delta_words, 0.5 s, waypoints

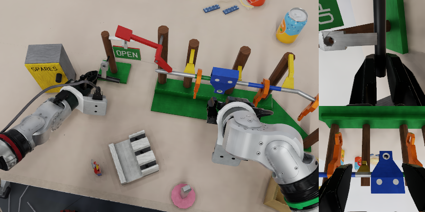R 140 489 257, 12 72 68, -99 1 17, 60. L -169 612 407, 42 32 85, -21 94 -25, 12. Camera 662, 0 89 46, 100 0 0

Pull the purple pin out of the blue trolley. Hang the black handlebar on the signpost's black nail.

R left 15 up 47 away 21 tipaway 6 open 10 L tipaway 0 close 12
